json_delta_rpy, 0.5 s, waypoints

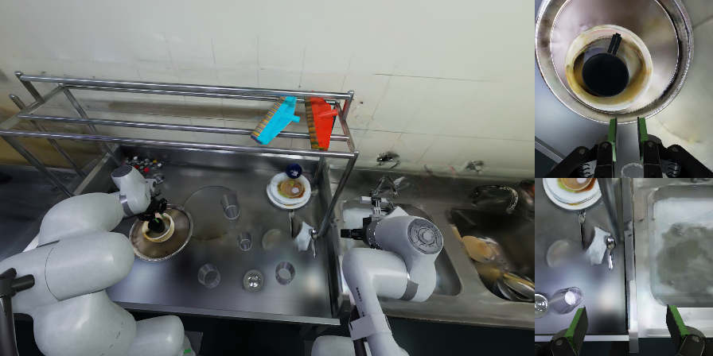R 348 -351 398, 48 1 -88, 1 -100 0, 88. L 493 490 179, 6 -1 -100, 76 -65 5, 25. Camera -40 -49 1096, 67 3 -74, 6 -100 2

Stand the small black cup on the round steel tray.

{"left": {"position": {"x": 33.9, "y": 33.8, "z": -49.1}, "rotation": {"roll": -3.5, "pitch": 5.4, "yaw": 10.0}}}
